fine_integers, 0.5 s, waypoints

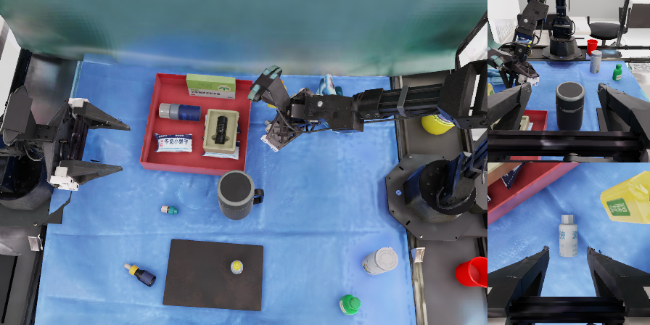R 166 -111 55, 30 24 -92, 80 -59 10, 37. L -9 185 301, -3 -100 -6, -100 3 -1, 69. Camera -272 -29 942, 35 0 -94, 3 -100 1
16559,-11091,5463,-26682,-13795,-5930,3720,-930,18550,30088,12290,-12748,11658,6874

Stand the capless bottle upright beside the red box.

17662,-10170,2278,-26512,-14043,-5933,3560,-925,18550,30088,12294,-12728,11655,6872
